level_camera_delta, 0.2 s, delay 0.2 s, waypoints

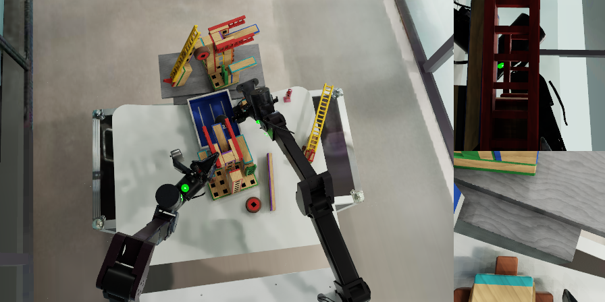R 75 1180 527, -27 76 59, 91 0 41, 72. L -28 1004 282, 67 1 74, -1 -100 1, 31. Camera 1200, 0 96 29, 100 0 0

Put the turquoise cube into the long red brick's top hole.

R498500500500501500470 L499501500500501500485
